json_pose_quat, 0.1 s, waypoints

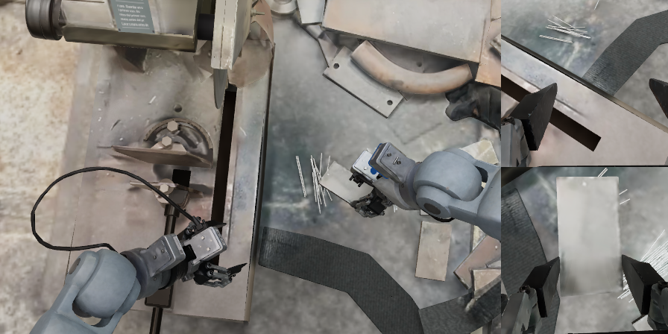R 379 -207 151, 23 24 -94, 71 -71 -1, 55. L 315 46 214, 20 -66 -73, -96 -29 1, 77. Camera 108 54 1434, 27 -5 -96, -18 -98 0
{"right": {"position": [0.379, -0.207, 0.151], "rotation": [0.070, -0.911, -0.377, -0.154], "gripper": 0.055}, "left": {"position": [0.315, 0.046, 0.214], "rotation": [0.222, 0.748, -0.552, 0.294], "gripper": 0.077}}

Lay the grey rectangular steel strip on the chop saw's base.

{"right": {"position": [0.338, -0.142, 0.170], "rotation": [0.098, -0.815, -0.553, -0.142], "gripper": 0.014}, "left": {"position": [0.323, 0.004, 0.210], "rotation": [0.240, 0.666, -0.664, 0.240], "gripper": 0.076}}
